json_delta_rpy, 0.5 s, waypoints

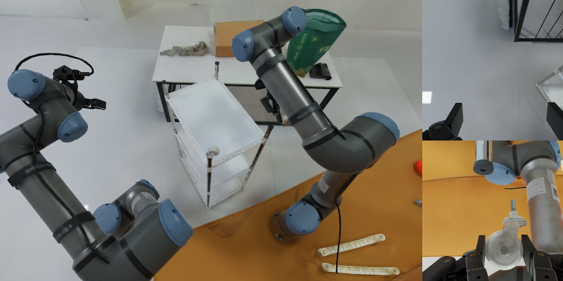R 281 -278 474, -81 -26 -53, 31 -95 0, 40. L 375 441 418, 50 2 -87, 0 -100 -3, 88. Camera -158 -2 1060, 51 -2 -86, -1 -100 2

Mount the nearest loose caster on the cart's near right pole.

{"right": {"position": {"x": 16.8, "y": 46.9, "z": -9.6}, "rotation": {"roll": -0.7, "pitch": 2.0, "yaw": -2.6}, "grip": 0.00}}
